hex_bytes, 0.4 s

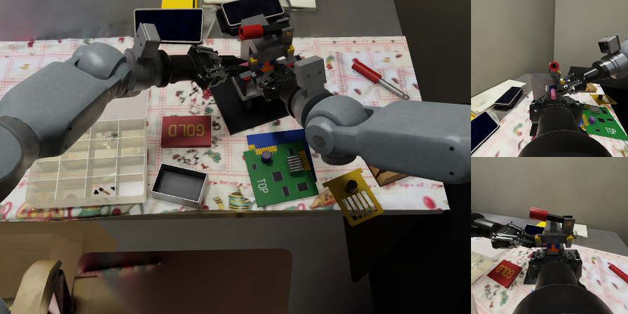R 63 765 619, -32 51 80, 93 1 36, 38. L 20 739 607, 87 36 34, 36 0 -93, 16. Camera 876, 0 88 47, 100 0 0

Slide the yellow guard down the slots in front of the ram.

81680A8027F281B7E87D580480C81A8178027F4B3B
